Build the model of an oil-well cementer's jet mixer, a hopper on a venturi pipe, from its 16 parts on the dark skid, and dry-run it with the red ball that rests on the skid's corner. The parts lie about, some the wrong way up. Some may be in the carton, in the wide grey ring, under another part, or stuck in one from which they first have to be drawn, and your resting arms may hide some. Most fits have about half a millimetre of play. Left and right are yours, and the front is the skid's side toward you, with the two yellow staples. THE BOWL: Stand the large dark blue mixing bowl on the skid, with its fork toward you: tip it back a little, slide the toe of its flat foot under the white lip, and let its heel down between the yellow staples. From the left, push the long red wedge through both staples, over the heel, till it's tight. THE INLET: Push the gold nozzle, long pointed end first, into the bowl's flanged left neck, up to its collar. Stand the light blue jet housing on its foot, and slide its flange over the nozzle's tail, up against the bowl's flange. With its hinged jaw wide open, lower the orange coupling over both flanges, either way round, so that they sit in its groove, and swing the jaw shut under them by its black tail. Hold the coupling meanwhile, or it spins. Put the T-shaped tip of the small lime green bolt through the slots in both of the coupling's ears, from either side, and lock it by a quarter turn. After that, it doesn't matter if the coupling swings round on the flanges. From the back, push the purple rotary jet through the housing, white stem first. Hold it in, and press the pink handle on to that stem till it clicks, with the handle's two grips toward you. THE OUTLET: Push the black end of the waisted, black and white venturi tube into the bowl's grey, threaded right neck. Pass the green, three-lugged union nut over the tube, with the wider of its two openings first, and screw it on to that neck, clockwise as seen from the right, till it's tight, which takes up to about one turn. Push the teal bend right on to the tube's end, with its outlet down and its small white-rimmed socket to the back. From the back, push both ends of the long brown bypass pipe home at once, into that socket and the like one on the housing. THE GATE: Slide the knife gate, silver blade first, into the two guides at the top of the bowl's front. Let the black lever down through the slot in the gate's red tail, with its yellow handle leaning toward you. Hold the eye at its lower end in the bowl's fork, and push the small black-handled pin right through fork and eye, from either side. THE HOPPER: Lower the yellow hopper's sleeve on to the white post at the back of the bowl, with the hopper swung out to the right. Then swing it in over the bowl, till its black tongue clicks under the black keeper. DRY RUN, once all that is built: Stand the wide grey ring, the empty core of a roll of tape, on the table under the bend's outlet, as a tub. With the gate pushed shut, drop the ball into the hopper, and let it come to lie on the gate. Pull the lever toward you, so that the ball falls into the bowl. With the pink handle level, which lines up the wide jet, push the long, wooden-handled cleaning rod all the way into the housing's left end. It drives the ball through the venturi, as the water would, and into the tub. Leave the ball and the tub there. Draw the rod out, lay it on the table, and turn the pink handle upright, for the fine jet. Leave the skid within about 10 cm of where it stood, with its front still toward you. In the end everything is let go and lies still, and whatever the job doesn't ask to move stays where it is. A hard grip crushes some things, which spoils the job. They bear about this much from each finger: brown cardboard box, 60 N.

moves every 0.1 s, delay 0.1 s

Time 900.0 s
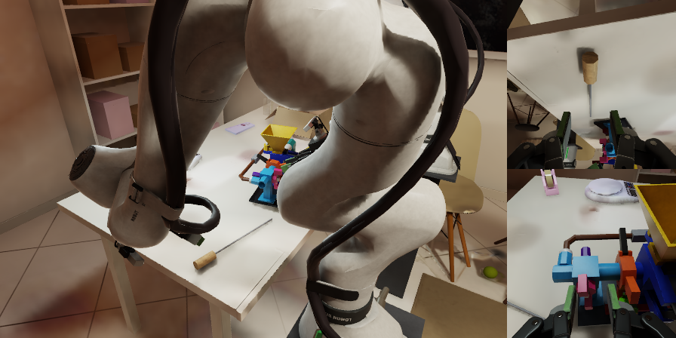C529 R522619480419549533537498593034e617512542 L462630407540582542426502568044e513498333

R489515497496498500500
R489515497496498499500
R488515497495498499500
R488515497495498499500
R488516498496498499500
